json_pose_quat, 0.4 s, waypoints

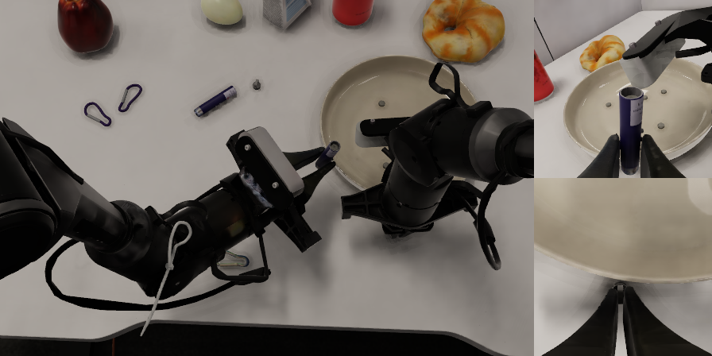R 248 -130 20, -1 -1 -100, 11 -99 1, 3. L 292 -32 90, 65 -70 -31, -76 -62 -20, 12. Camera -9 -8 715, 41 5 -91, 7 -100 -2
{"right": {"position": [0.248, -0.130, 0.020], "rotation": [0.005, 0.998, 0.058, -0.006], "gripper": 0.003}, "left": {"position": [0.292, -0.032, 0.090], "rotation": [0.177, 0.705, -0.399, 0.559], "gripper": 0.012}}

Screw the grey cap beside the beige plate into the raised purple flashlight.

{"right": {"position": [0.249, -0.130, 0.057], "rotation": [0.001, 0.996, 0.084, -0.005], "gripper": 0.000}, "left": {"position": [0.292, -0.031, 0.090], "rotation": [0.177, 0.706, -0.399, 0.558], "gripper": 0.000}}
